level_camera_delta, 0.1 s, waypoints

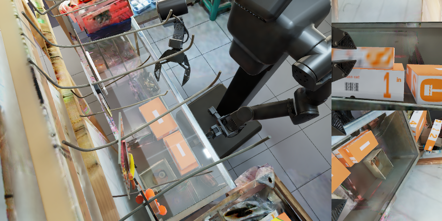R 17 842 475, -18 62 -77, -98 0 22, 103. L 138 1091 281, -88 7 -46, 6 100 3, 20. Camera 956, 0 92 40, 100 0 0

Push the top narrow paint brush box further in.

R500500500500500500499 L560490530499501501559
